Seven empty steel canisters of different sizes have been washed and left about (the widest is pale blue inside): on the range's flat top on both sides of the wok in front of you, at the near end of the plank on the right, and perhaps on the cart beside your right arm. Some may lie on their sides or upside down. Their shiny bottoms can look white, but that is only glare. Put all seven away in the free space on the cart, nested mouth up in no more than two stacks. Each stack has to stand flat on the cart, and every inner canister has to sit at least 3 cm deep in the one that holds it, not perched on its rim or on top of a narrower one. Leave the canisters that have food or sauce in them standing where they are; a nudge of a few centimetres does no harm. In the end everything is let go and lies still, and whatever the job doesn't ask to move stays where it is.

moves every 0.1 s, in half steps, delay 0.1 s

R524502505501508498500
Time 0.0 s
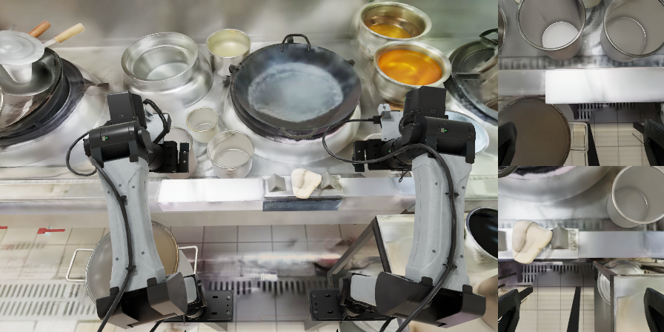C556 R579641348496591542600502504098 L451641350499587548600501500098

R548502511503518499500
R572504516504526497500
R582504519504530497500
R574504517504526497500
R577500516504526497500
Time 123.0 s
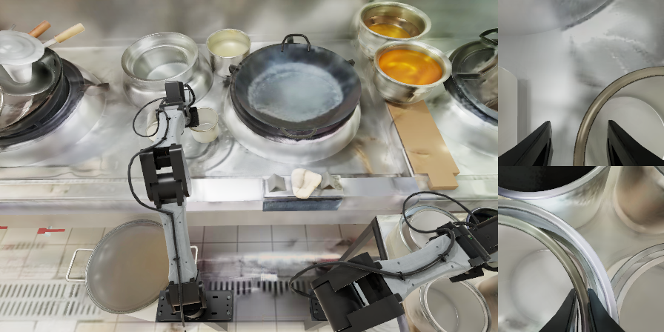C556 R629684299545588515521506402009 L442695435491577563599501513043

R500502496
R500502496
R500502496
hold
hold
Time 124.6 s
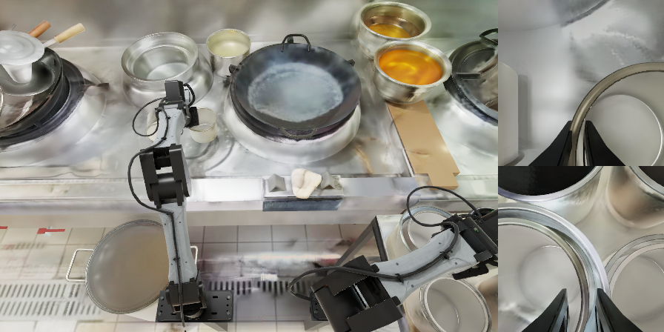C556 R627674298544589511519503402023 L442694433491580559599501513010

R485398548503480490500 L530368477512530508491
R477400564501474489500 L543344472519540507491
R482432549501480494500 L539350484523534503491
R479446546501482494500 L547356479523534503491
R470454547498478495500 L551374474521536502491
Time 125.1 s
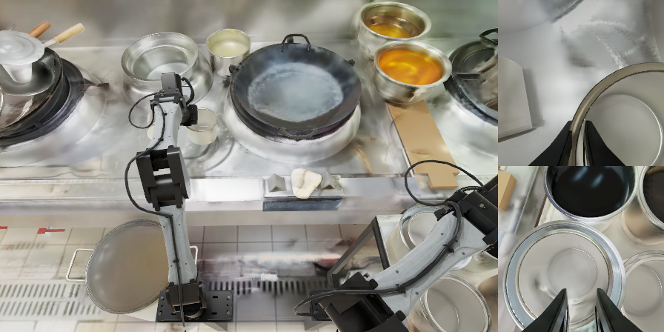C556 R623659308546587517532502405023 L445683428496581559600506498010

R466450555500472491500 L555394465517538502491
R458450553501468489500 L564404456515540501491
R448456550498466490500 L573408449514544503491
R453464539500472491500 L566414457513538500491
R448464532501470489500 L572412454515540501491
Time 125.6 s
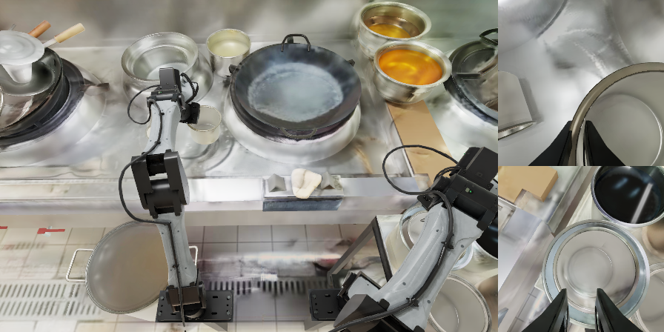C556 R614652319546585527553498415023 L452675422505580560597510478010

R436468530499464488500 L575414448515544501491
R449470521500470491500 L565424454513536500491
R447472516501470489520 L570422450514540498491
R436474517499464488520 L575426444513542500491
R447478512500470491509 L565434450513536497491
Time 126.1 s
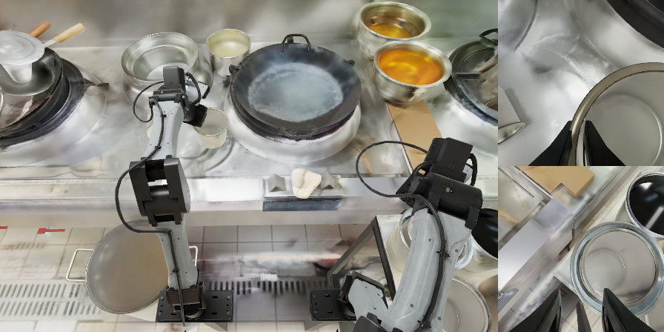C556 R602649325543582536572493431043 L460671415514580558591513460010

R445478506502470492500 L573430447514538498491
R435480505500466491500 L578432438514542498491
R447482503501472494500 L566438448513536497491
R446482500501472494500 L573436445514538498491
R435482496500466491500 L578438438514542498491
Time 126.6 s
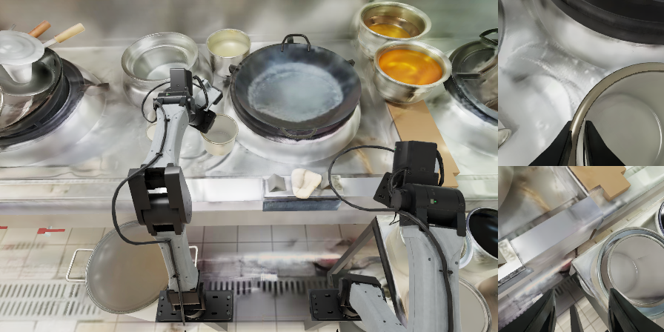C556 R590647327539580546585489448043 L469667407523580556581516444010

R419480497500456491500 L589440426513548500491
R420476495503458490500 L595436422514552498491
R451478495505474494500 L572442442513540496491
R454478493507476495500 L568446440513538496491
R445478490505468494500 L572452433511540496491
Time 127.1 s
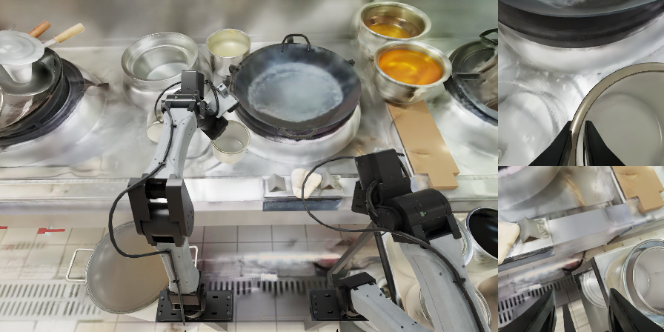C556 R575645327528579554595484474043 L481663398532580551566520427010

R457480492504474496500 L564456440509534496491
R455480491504474496500 L572450437512538495491
R445482488503468495500 L574448432513542496491
R430484487503458495500 L582450420511546496491
R429486489503458495500 L589448417513550497491
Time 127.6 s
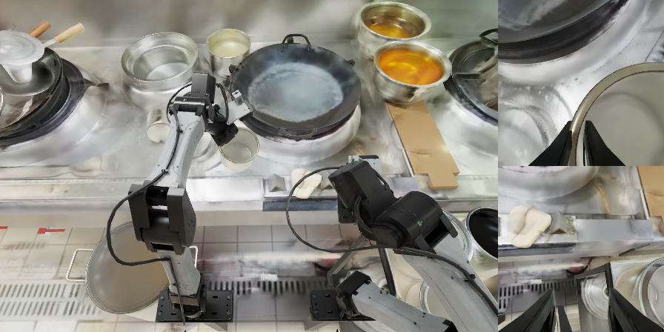C556 R562644325515577561598480500043 L492661389539581544548522415010

R430488487503456495500 L588450419513550497491
R432488488503456495500 L584454417511550496491
R434490489503454495500 L581458418511550496491
R431490490504452493500 L581458420511550496491
R434496489503448490500 L579456419511550496491
